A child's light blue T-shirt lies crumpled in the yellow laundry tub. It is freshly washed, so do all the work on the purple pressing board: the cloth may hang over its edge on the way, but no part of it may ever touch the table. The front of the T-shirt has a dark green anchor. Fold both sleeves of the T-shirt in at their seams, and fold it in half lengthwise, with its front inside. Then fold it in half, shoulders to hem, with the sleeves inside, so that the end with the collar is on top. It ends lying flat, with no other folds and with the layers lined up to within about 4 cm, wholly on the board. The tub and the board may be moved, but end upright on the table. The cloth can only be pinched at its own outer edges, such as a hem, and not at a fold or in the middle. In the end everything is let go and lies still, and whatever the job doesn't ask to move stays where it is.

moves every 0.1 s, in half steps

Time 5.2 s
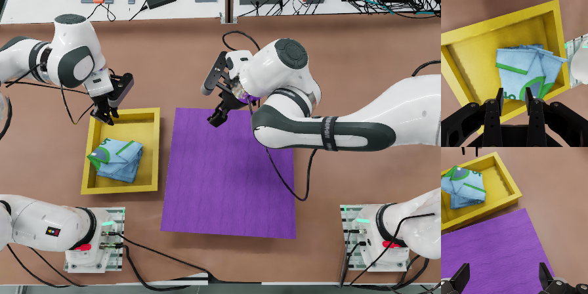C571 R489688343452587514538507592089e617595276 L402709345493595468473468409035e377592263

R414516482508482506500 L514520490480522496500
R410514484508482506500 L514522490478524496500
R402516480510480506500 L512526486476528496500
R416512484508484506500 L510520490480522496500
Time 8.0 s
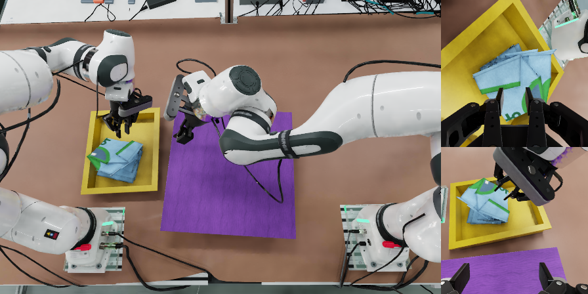C571 R461695335444582511519500598089e602605289 L405723338479582446442445440035e384596284

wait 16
R504502498
R504502498
R504502498 L478510490504494490500
R504502498 L458520479510488480500
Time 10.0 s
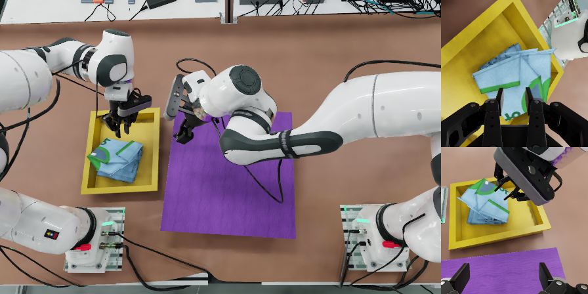C571 R461694335444582511519500598089e602605288 L404724339479582447442446439035e384596284

R504502498 L457542467510488480500
R504502498 L467558449508488482500
L483568440506490486500
L497570440504494490500
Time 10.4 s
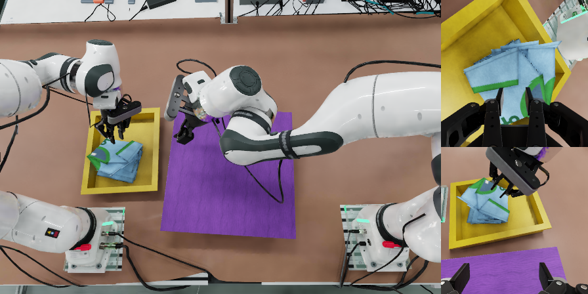C571 R461695335444582511519500598089e602605288 L397731334486584448441451436035e382595282

L503556454504496494500
L505548462504496494500
L509542468504496494500
L509540470504496494500
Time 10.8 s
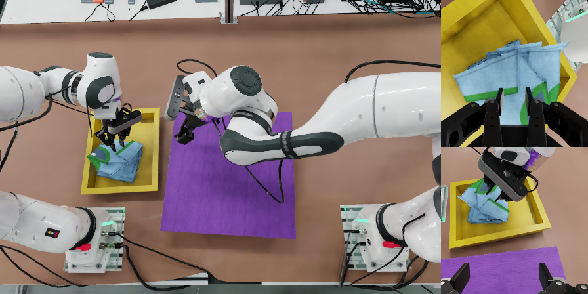C571 R462694335444582511519500598089e602605288 L396737330487585449441452436035e381595281

L511538472502496494500
L510534474502496494500
L512528480502496496500
L512528482502496496500
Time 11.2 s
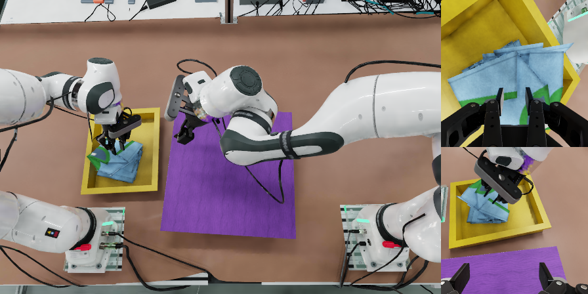C571 R462694335444582511519500598089e602605288 L396740328487585449440452436035e382595282

L512530482502496496500
L512532480500496496500
L512534480500494496500
L512530482500494496500
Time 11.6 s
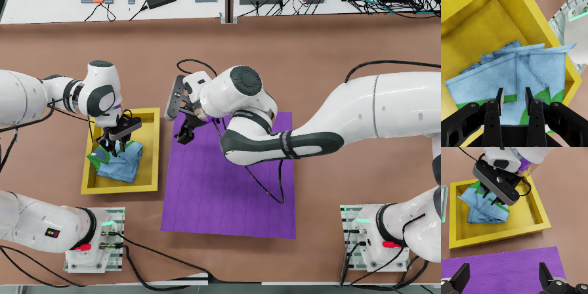C571 R462694335444582511519500598089e602605288 L396742326487585449440452436035e382595282

L512524486500496496500
L512520488502496496500
L514518490502496496500
L514516490502496496500
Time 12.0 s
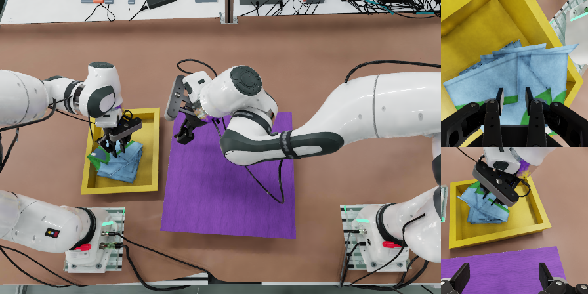C571 R462694335444582511519500598089e602605288 L396742326487585449440452435035e382595282

L514516490502496496500
L510514490
L506510492
L502506496
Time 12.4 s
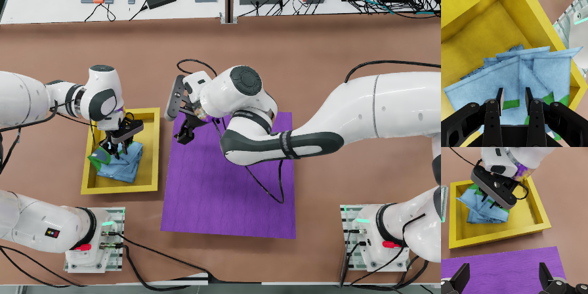C571 R462694335444582511519500598089e602605288 L397744325489586450440454434035e382595282

hold
hold
hold
hold
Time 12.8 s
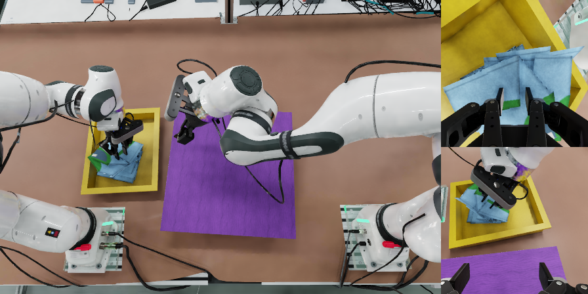C571 R462694335444582511519500598089e602605288 L397744325489586450441454434035e382595283

hold
hold
L500500502500500500466
L500500502500500500466
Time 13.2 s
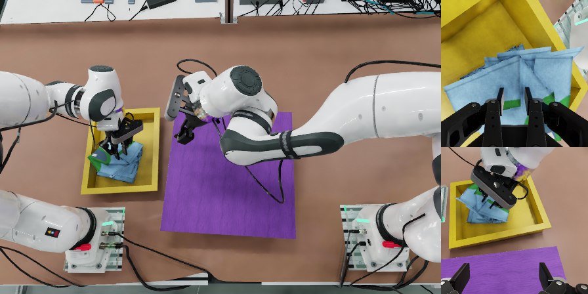C571 R462694335444582511519500598089e602605288 L397744325489586450441454434025e382595283

L500500502500500500468
L500500502498500500483
L500500502498500500489
L500500502498500500489
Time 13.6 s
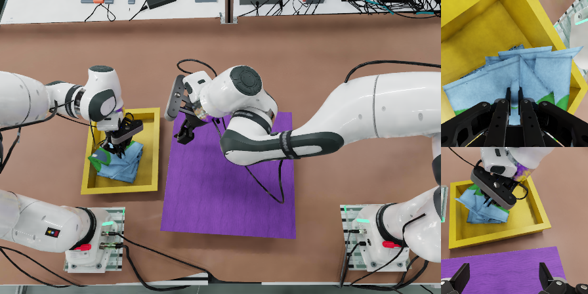C571 R462694335444582511519500598089e602605288 L397745324489586449441454434012e382595283

L500498502500500500489
hold
L500498504
hold
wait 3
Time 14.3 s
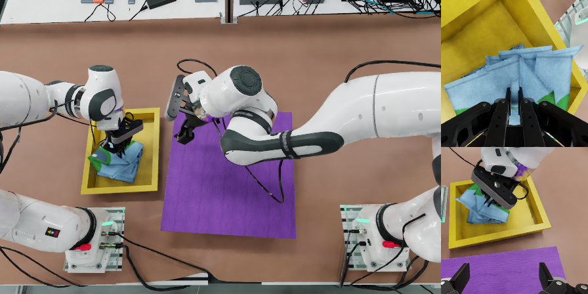C571 R462694335444582511519500598089e602605288 L397744325490586450441454434012e382595282

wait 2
L500472500514498496490
L500444504530496495490
L500416504546494491490
L496394496556494491490
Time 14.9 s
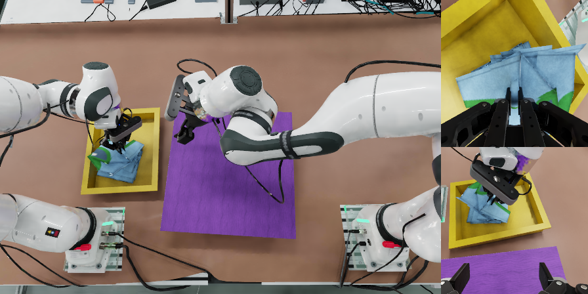C571 R462694335444582511519500598089e602605288 L398740329492591458440462430012e380594274

L492382484560492491490
L492382478560490493490
L490410476550490495490
L490416480544490499490
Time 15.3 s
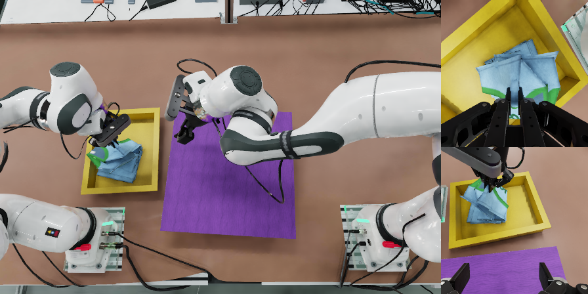C571 R462694335444582511519500598089e602605288 L398723329497598481440483421012e372593245

L490418486540490503490
L490418492538492505490
L488410492532492511490
L484404492528490515490
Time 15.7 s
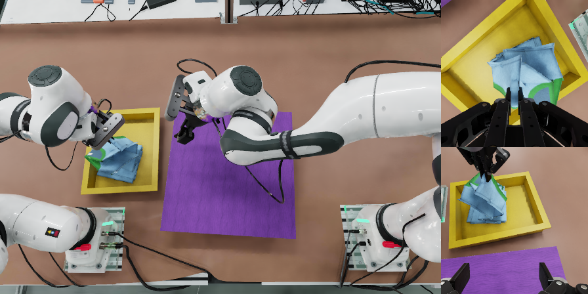C571 R462694335444582511519500598089e602605288 L399711330498600496442495418012e367599226

L480400492524490516490
L480422494520492514490
L480418500516490516490
L480412502516490518490
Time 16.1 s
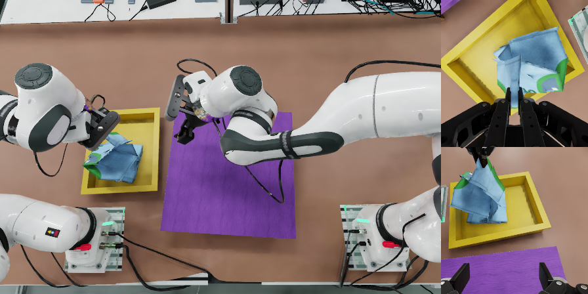C571 R462694335444582511519500598089e602605288 L399700329493600503444499417012e365605216

L480400506514488522490
L482416506512490518490
L482412506514490518490
L480408504514488520490
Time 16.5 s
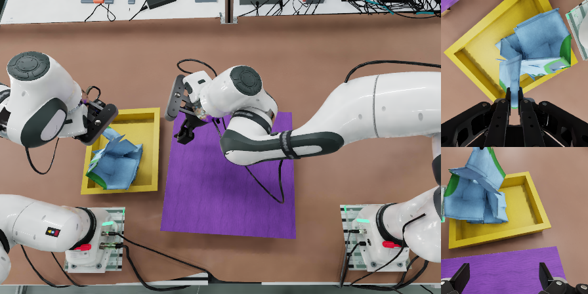C571 R462694335444582511519500598089e602605288 L399689331487599507446499416012e366606214

L478398504516486522490
L480414502514488518490
L480410502514488520490
L478406502514488520490
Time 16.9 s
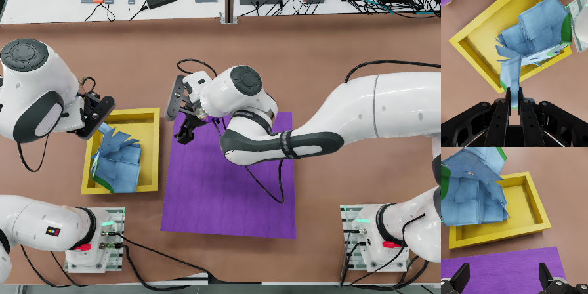C571 R462694335444582511519500598089e602605288 L398677331480597510448498414012e368607213

L478394504516486522490
L482412502514486520490
R502492486502500510500 L482408502514486520490
R505484470504502520500 L482406504514484522490
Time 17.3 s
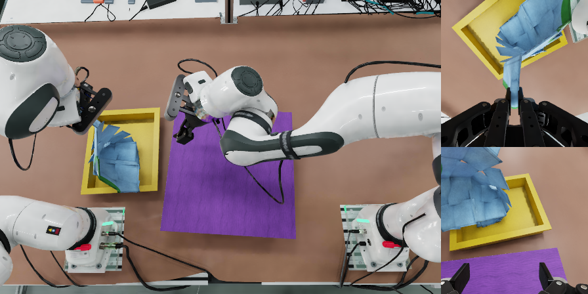C571 R460694334441580511520501598089e602605288 L398665332472595514451498413012e370607212

R511480456505502528500 L482396506514484524490
R523484462508500520500 L484414506512486520490
R533478459510500518500 L486412508512484520490
R537470459512500520500 L486408510512482520490
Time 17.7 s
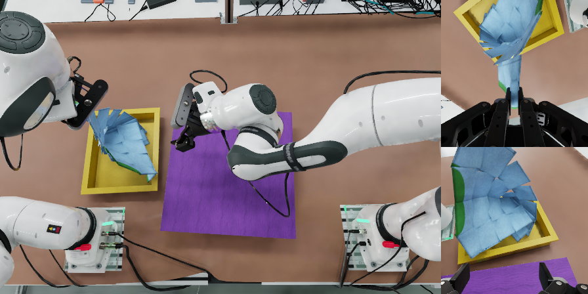C571 R459692329430571513521503598089e604603287 L397653332464592517455499411012e372607212

R535464455512500524500 L486398512512482522490
R535472463510500518500 L490416512510484520490
R535476463510500518500 L492412512510484518490
R533474463512502520500 L490408512508482516490
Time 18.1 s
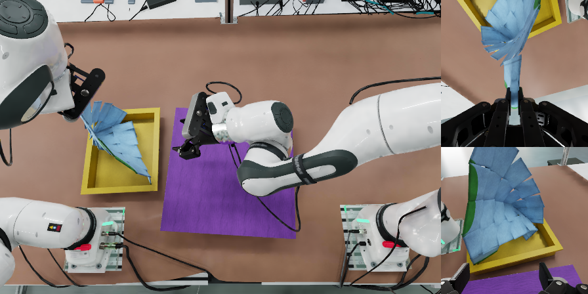C571 R461687322421560515522503598089e608601286 L396642332457588518459499409012e376605215

R531472457514502524500 L490396510508480516490
R527480465512500518500 L490412510508482514490
R522490474508500508500 L492408510508482512490
R514496490 L492404510506480510490
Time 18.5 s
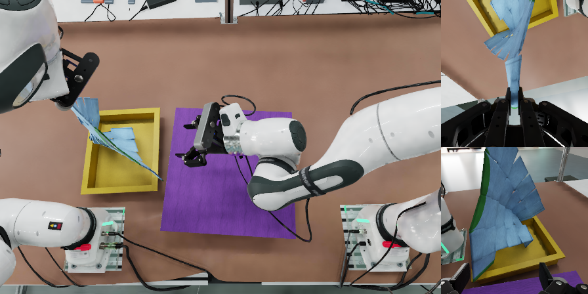C571 R464685317416551518522502597089e609601287 L396630332452586517464498407012e379602219

R510494498 L492398508506480508490
R506492500 L492412510506482508490
R506492500 L494418510506484506490
R506492498 L494430508506484506490
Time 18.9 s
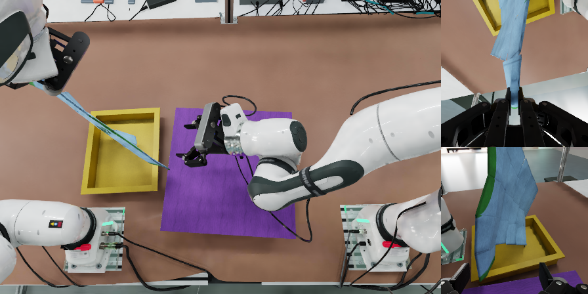C571 R464685318416551518523502597089e610601286 L396619333450585515469498405012e381600224

R506494498 L492434506506484506490
R506496498 L492440506506484506490
R506502498 L492446506506486506490
R504504498 L492454504506488506490
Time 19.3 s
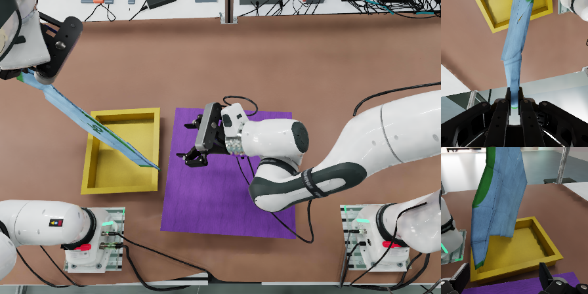C571 R465684317416551519522500597089e610600285 L396613333450585513472498404012e382598228

R502506500 L492458504506488506490
R500504502 L492462504506488506490
L492462502506488506490
L490462504506488506490
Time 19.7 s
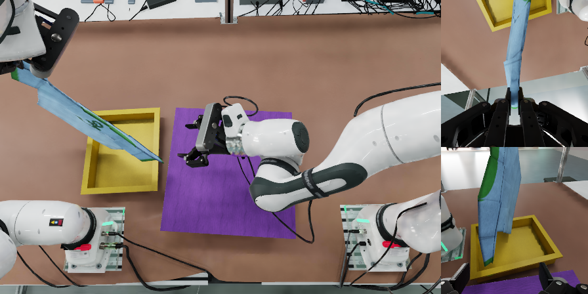C571 R465684317416552519522500597089e610600285 L396610333449585512473498404012e383597230

L490468504506490506490
R496498498 L490474504506490506490
R496498498 L490478502506490506490
R496498498 L490482502506490506490
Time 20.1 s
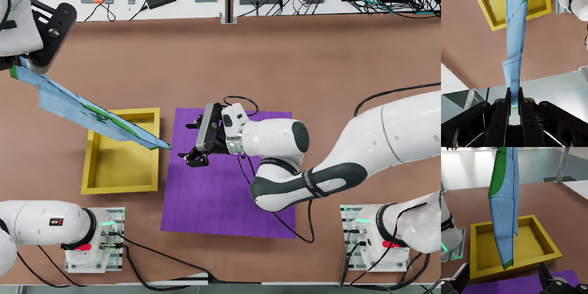C571 R465684318417552519522500597089e610600285 L396608333450586512474498403012e383597232

R496498498 L490482500506492506490
R496498498 L490482500506492506490
R496498498 L494486500504494506490
R496498498 L496490500504496504490
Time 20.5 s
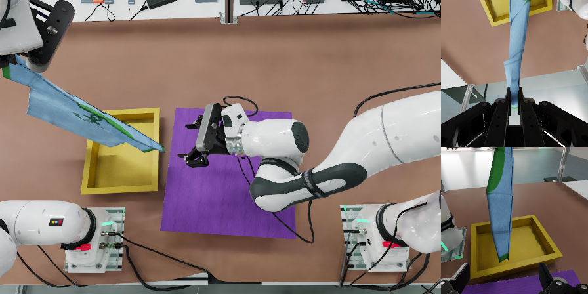C571 R465684317417552519522500598089e610600285 L395606333447584512477499403012e383597232

L500496502
hold
hold
hold
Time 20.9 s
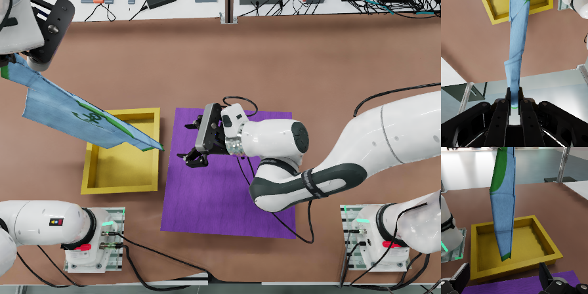C571 R465684317416551519522500598089e610600285 L395606333446584512478500402012e384597232

hold
hold
hold
hold
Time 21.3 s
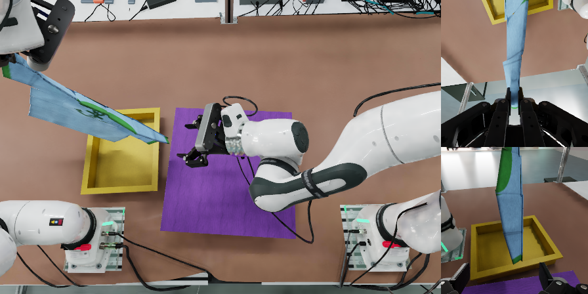C571 R465684317416551519522500598089e610600285 L395606333446584512478500402012e384597232

hold
hold
hold
hold
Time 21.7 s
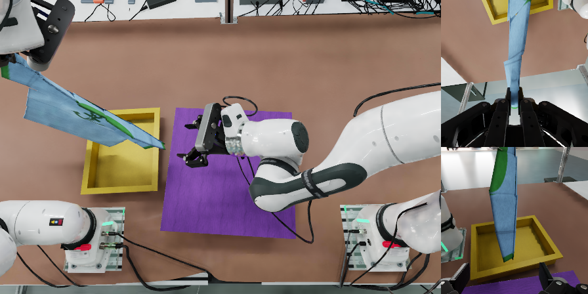C571 R465684317416552519522500598089e610600285 L395606333446584512478500402012e384597232

hold
hold
hold
hold
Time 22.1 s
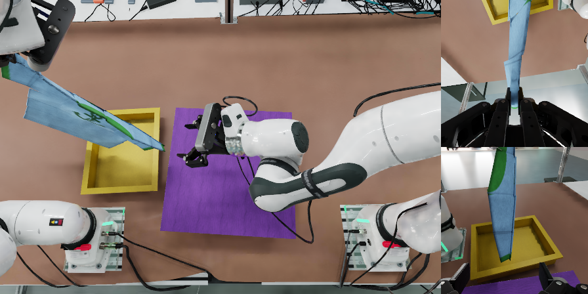C571 R465684317416552519522500598089e610600285 L395606333446584512477500403012e383597232

hold
hold
hold
hold
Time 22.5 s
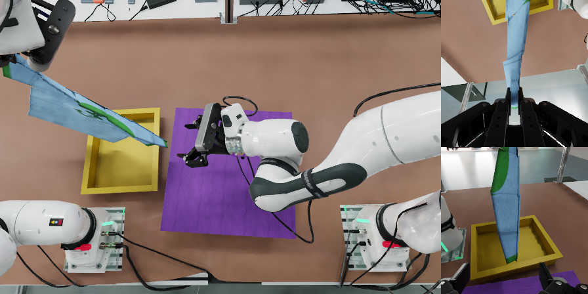C571 R465684317416552519522500598089e610600285 L395606333446584512477500403012e383597232

hold
hold
hold
hold
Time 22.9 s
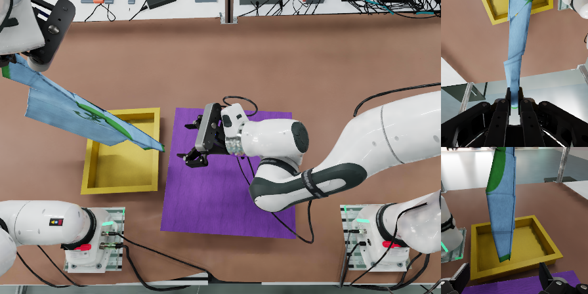C571 R465684317416552519522500597089e610600285 L395606333446584512477500403012e383597232

hold
hold
hold
hold
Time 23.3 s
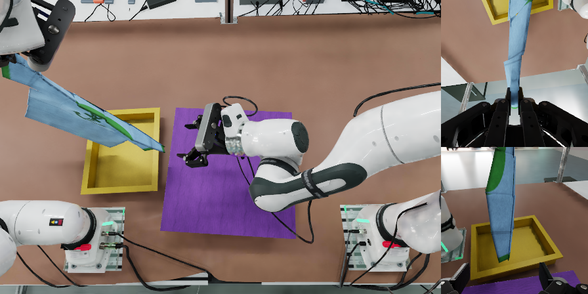C571 R465684317416552519522500597089e610600285 L395606333446584512477500403012e383597232

hold
hold
hold
hold
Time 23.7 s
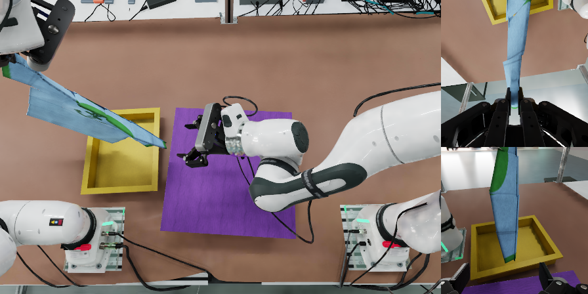C571 R465684317416552519522500597089e610600285 L395606333446584512478500403012e383597232

hold
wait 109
R486504496502512492500
R474508490506524484500
R460508483508534480500e404512308
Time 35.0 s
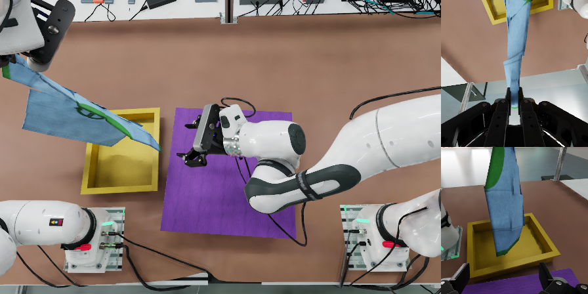C571 R464687319418553522525498597089e607600282 L395606333446584512477500403012e383597232

R462502475506530482500e412514294
R467482471504526484500e428512285
R472462477504524490500e448510297
R470464479502524488500e446526277
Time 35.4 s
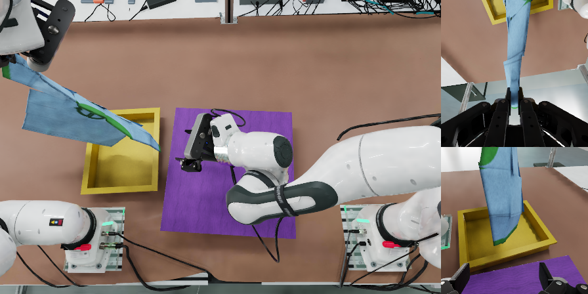C571 R463695318425561528531494595089e599602271 L395606333446584512477500403012e383597232

R460438475504526492500e451540251
R459420473506524498500e462540265
R441406467510532494500e449584213
R425390461516540492500e444628183
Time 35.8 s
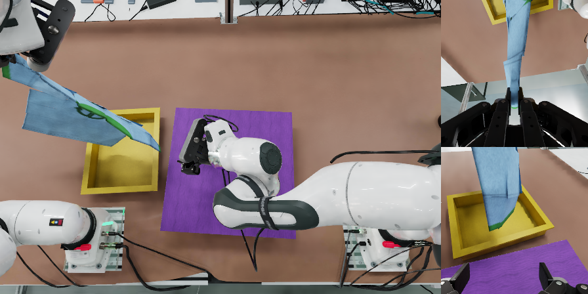C571 R464704318434568531536492593089e592605256 L395606333446584512477500403012e383597232

R425374463516536498500e457618215
R427356465518534504500e473606253
R429346465518528512500e490588298
R441358463516520516500e501568352
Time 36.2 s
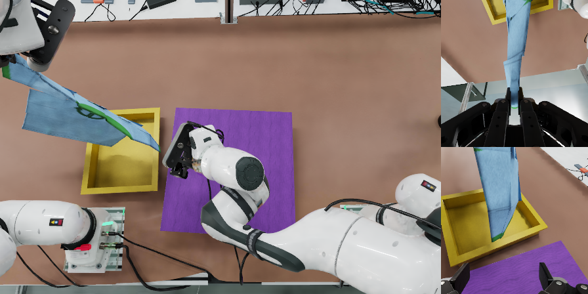C571 R457695314440569541543485589089e587615233 L395606333446584512477500403012e383597232

R451408471512526504500
R466474493506536490500
R472506519506548480500
R466508525512552476500
